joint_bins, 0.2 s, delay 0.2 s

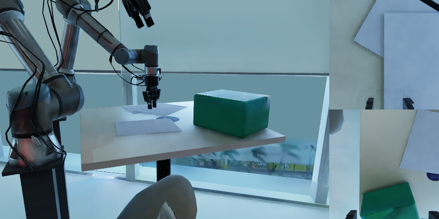R joints 49 -128 111 -93 -68 -40, 373 -299 415, 48 7 -87, -7 100 5, 88. L joints 59 -72 112 -130 -90 22, 525 125 46, 0 0 -100, 80 61 0, 40. Camera 131 -1109 331, 34 91 -23, 94 -35 0

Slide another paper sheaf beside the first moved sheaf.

128 128 128 128 128 128 255 128 130 129 125 128 128 116
